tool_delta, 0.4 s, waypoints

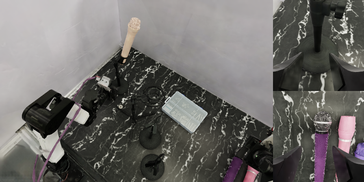R 461 724 99, 34 82 46, 81 -1 -59, 59. L -120 781 466, 48 14 87, 88 0 -48, 48. Camera 853, 0 87 49, 100 0 0

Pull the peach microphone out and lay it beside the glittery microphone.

R513493484500506502501 L500500500500500500501
